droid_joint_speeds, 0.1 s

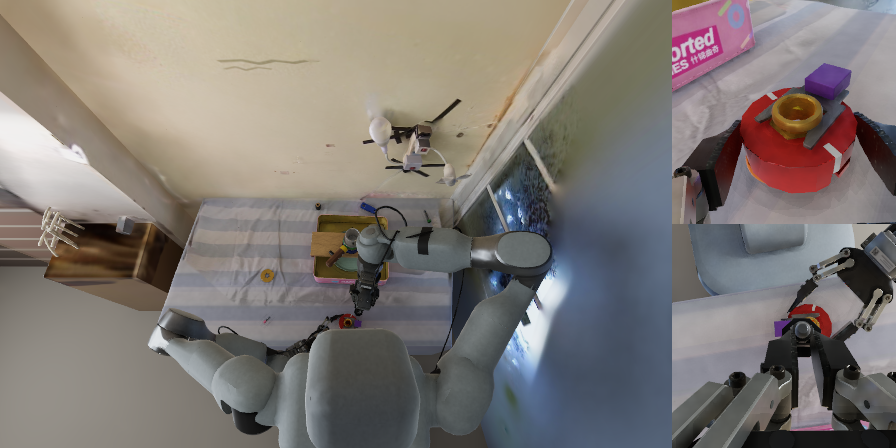R joints 51 59 -90 112 32 15 -68, 243 -35 203, -39 12 -91, 17 98 6, 13. L joints 15 -37 103 -113 -28 -29 -40, 228 -1 27, 52 -78 -34, -83 -55 0, 68. Camera 36 25 1293, 43 1 -90, 0 -100 -1

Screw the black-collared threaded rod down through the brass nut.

[-0.19, 0.27, 0.03, -0.26, 0.26, -0.06, -0.05, 1.00, 0.00, 0.00, 0.00, 0.00, 0.00, 0.00, 0.00, 0.47]
